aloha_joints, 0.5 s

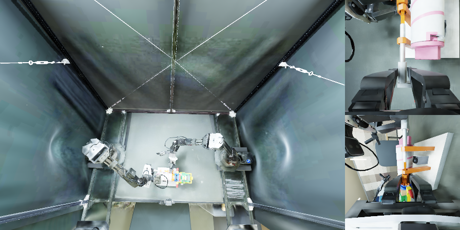R joints -13 33 11 78 75 -44, -106 -6 104, -92 22 -32, 32 -4 -95, 18. L joints -36 5 28 39 57 -52, -110 126 107, 38 -38 -85, -91 3 -42, 14. Camera -196 16 1252, 43 -2 -90, 1 -100 3
[-0.626, 0.091, 0.497, 0.682, 0.997, -0.915, 0.23, -0.219, 0.575, 0.185, 1.357, 1.313, -0.775, 0.28]

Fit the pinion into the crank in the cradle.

[-0.611, 0.111, 0.471, 0.681, 0.994, -0.896, 0.00, -0.219, 0.575, 0.185, 1.357, 1.314, -0.775, 0.00]
